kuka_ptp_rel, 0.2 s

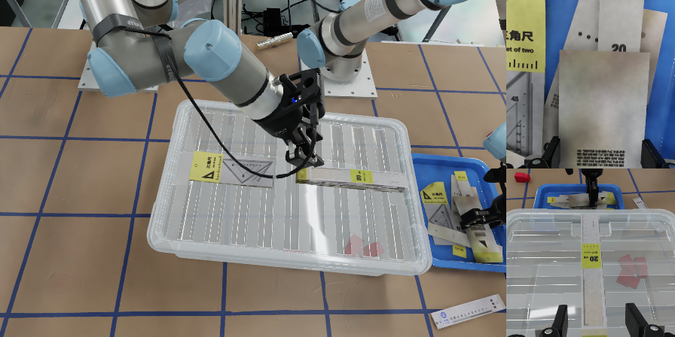R joints 114 -69 90 -135 -54 -53, 519 175 288, 6 66 -75, 100 -9 0, 56. L joints -51 -125 -95 -49 91 -144, 579 673 14, -2 2 -100, -3 100 2, 73. Camera 870 7 830, -49 6 -87, 2 100 6

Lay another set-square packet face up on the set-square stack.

R: PTP_REL {A1 0.01, A2 0.09, A3 -0.05, A4 -0.03, A5 0.00, A6 0.01}
R: GRIP(55.9)
L: PTP_REL {A1 0.00, A2 0.00, A3 -0.05, A4 0.09, A5 0.00, A6 0.00}
L: GRIP(61.5)
